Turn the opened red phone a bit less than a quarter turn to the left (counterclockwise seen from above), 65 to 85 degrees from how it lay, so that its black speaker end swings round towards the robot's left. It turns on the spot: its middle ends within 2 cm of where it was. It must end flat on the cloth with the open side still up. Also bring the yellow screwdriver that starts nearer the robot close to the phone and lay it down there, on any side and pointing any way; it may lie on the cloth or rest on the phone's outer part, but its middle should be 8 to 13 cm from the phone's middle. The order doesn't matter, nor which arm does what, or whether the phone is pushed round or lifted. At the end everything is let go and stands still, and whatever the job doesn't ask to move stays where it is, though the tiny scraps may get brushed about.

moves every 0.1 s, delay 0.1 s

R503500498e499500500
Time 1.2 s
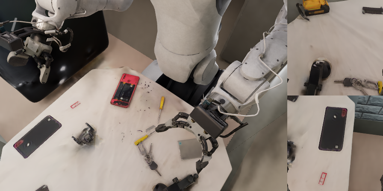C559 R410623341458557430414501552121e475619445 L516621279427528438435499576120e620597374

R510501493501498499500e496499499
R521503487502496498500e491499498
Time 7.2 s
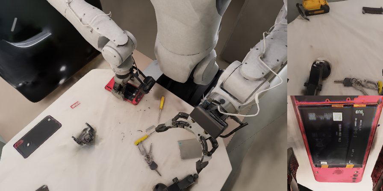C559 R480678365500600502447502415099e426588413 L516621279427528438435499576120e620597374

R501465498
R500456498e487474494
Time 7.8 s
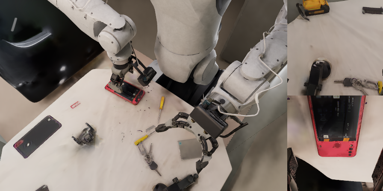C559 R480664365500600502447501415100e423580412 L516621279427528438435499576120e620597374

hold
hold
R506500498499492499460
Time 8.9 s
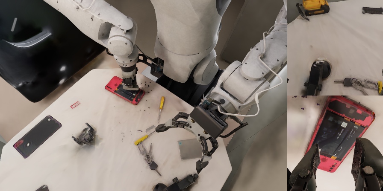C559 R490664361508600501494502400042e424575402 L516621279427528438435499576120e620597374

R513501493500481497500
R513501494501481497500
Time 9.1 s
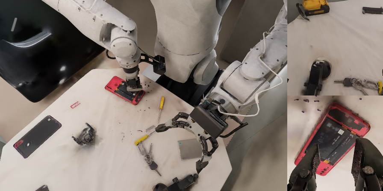C559 R493664360510599502508501400042e425575399 L516621279427528438435499576120e620597374

R513500493500482497500
R513500493500482497500
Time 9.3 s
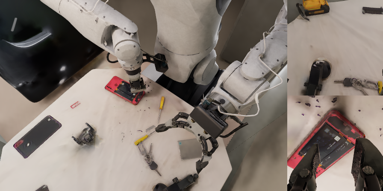C559 R496664359512599504521502402042e426574397 L516621279427528438435499576120e620597374

R513500493501481497500
R513500493501481497500e511486476
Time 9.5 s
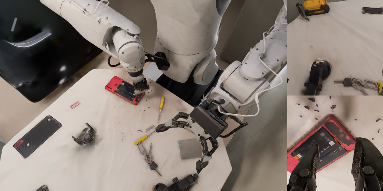C559 R498664358514599507535501406042e428574394 L516621279427528438435499576120e620597374

R514500492501482497500e513483473
R510500493501481498500
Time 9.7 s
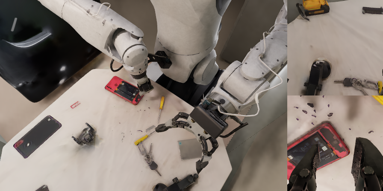C559 R502664357516598510547501412042e430572389 L516621279427528438435499576120e620597374

R511500493502481498500
R514500493502482498500e519483473
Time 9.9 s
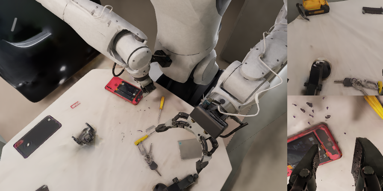C559 R504664356516598513559501419042e433570385 L516621279427528438435499576120e620597374

R515500492502482498500e524473467
R509501492501480499500
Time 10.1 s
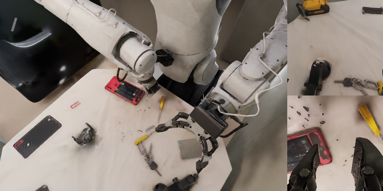C559 R508664355517597517569501427042e436567380 L516621279427528438435499576120e620597374

R509501492502481499500
R511500493503481499500e531478474
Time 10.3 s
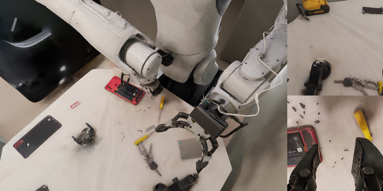C559 R510664353516597521579500438042e441563374 L516621279427528438435499576120e620597374

R511500492502481500500e537474473
R504500494500489501500
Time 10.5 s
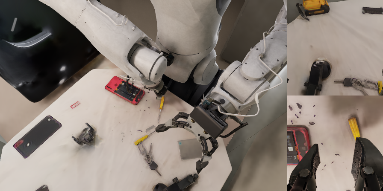C559 R513664352515596525586500449042e447559370 L516621279427528438435499576120e620597374

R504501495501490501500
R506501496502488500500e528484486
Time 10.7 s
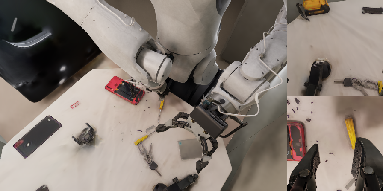C559 R514664352512596527590501456042e452555366 L516621279427528438435499576120e620597374

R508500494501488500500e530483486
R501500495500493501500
